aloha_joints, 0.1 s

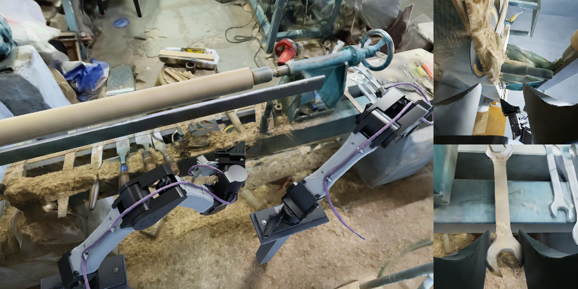R joints -73 133 86 -9 -60 -54, 272 -749 17, 91 -2 -41, 0 -100 4, 41. L joints -77 143 79 47 -54 -106, 251 -237 42, 92 -36 -17, 17 -2 99, 61. Camera -208 -9 854, 52 -16 -84, -30 -95 0
[-1.336, 2.490, 1.387, 0.814, -0.937, -1.849, 0.70, -1.277, 2.317, 1.508, -0.158, -1.051, -0.950, 0.47]

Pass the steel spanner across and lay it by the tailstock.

[-1.323, 2.618, 1.379, 1.060, -0.964, -1.689, 0.70, -1.307, 2.348, 1.434, -0.059, -1.093, -0.900, 0.00]
